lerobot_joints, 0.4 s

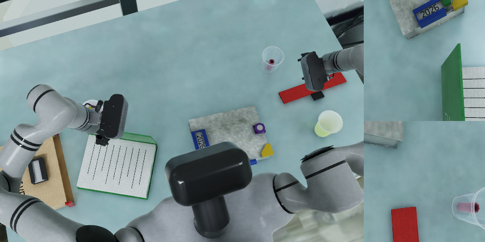R joints 6 60 -93 -81 -100 -64 86, 365 -470 116, 42 6 -91, 91 -4 42, 54. L joints -52 -73 102 102 95 99 -120, 325 148 201, 10 -25 -96, -86 46 -20, 3. Camera -68 83 1194, 34 -12 -93, -32 -95 0
{"right_j1.pos": 6.0, "right_j2.pos": 60.0, "right_j3.pos": -93.3, "right_j4.pos": -81.3, "right_j5.pos": -99.5, "right_j6.pos": -64.4, "right_j7.pos": 85.9, "right_grip.pos": 84, "left_j1.pos": -51.5, "left_j2.pos": -73.0, "left_j3.pos": 101.6, "left_j4.pos": 101.7, "left_j5.pos": 95.4, "left_j6.pos": 99.3, "left_j7.pos": -120.3, "left_grip.pos": 5}

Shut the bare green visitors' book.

{"right_j1.pos": -11.2, "right_j2.pos": 67.0, "right_j3.pos": -82.8, "right_j4.pos": -87.9, "right_j5.pos": -101.6, "right_j6.pos": -59.9, "right_j7.pos": 116.7, "right_grip.pos": 85, "left_j1.pos": -37.2, "left_j2.pos": -70.8, "left_j3.pos": 95.5, "left_j4.pos": 111.2, "left_j5.pos": 90.4, "left_j6.pos": 95.1, "left_j7.pos": -93.9, "left_grip.pos": 0}
